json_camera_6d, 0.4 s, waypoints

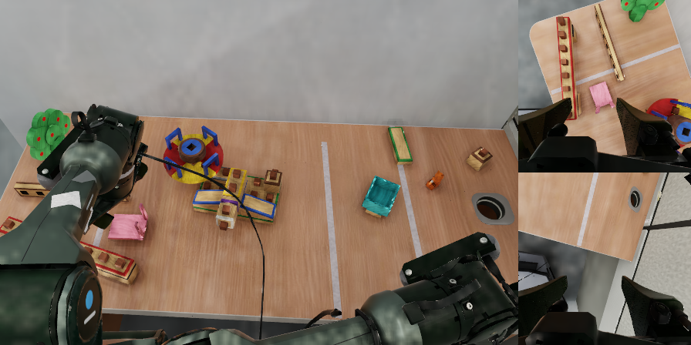R 298 207 551, 46 42 78, 85 -46 -25, 85. L -246 50 688, -31 45 84, 39 -75 54, 73. Camera 712, 0 -58 -81
{"right": {"position": [0.298, 0.207, 0.551], "rotation": [-0.256, -0.782, 0.568, 0.852, -0.460, -0.250], "gripper": 0.085}, "left": {"position": [-0.246, 0.050, 0.688], "rotation": [-0.870, -0.491, -0.054, 0.387, -0.746, 0.541], "gripper": 0.073}}

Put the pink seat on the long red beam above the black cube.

{"right": {"position": [0.297, 0.207, 0.551], "rotation": [-0.256, -0.782, 0.568, 0.852, -0.460, -0.250], "gripper": 0.086}, "left": {"position": [-0.220, 0.078, 0.744], "rotation": [-0.966, -0.172, -0.194, 0.027, -0.810, 0.586], "gripper": 0.074}}
